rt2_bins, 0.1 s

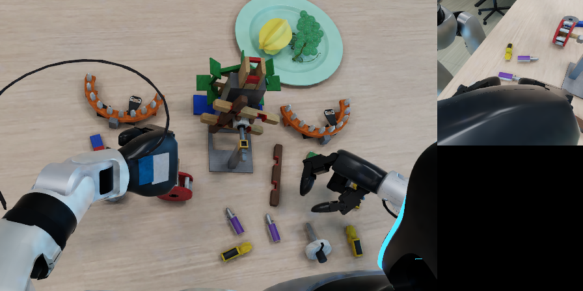R 207 -85 74, -43 74 -52, 88 48 -5, 24, tips -34 69 133, -34 99 125, -59 42 53. L 256 207 113, 39 27 -88, -2 -95 -30, 20, tips 24 70 118, 25 98 120, 54 44 49. Camera 6 210 728, 41 -20 -89, -6 -98 19

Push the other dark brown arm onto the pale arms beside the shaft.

0 128 130 127 121 118 136 195 128 128 128 128 128 128 128 128 128 128 128 128 128 128 128 184 128 128 128 128 128 128 128 128 128
